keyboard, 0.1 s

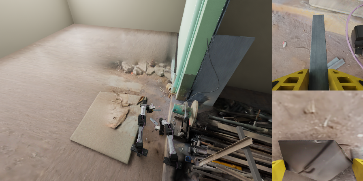R 368 1722 951, 1 100 -8, 13 8 99, 86. L 231 1437 1131, 75 62 21, 14 16 -98, 24. Camera 1739, 0 68 73, 100 0 0

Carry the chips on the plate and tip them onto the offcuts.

R> a3 r7 s6 e2 x16 L> x19
